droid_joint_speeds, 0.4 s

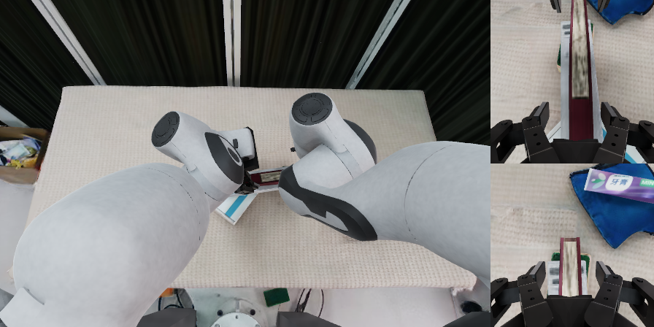R joints 6 9 4 -140 -29 145 70, 474 -199 92, 4 -27 -96, -99 -17 1, 61. L joints -61 13 33 -138 -74 149 71, 452 -24 102, 9 -49 -86, -99 -17 0, 62. Camera 180 2 848, 37 -1 -93, 3 -100 2

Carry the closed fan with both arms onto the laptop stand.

[-0.09, -0.52, -0.06, -0.06, 0.24, -0.37, -0.44, 0.00, 0.24, -0.88, 0.12, -0.35, 1.29, -0.03, -0.82, 0.01]
